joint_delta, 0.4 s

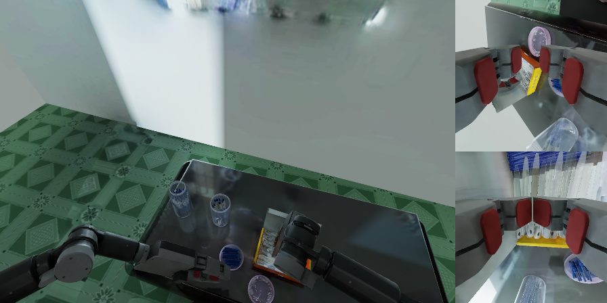R joints -87 107 -145 72 -20 -82 -6, 391 -202 43, 24 -5 -97, -86 46 -23, 5. L joints -89 -73 146 -105 -42 51 135, 251 12 158, -3 -77 -64, 2 64 -77, 34. Torso joints 12. Base. Camera 81 0 927, 67 0 -74, 1 -100 1

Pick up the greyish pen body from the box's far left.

R505506500487500504503499 L500500500500500500500499 B500500500
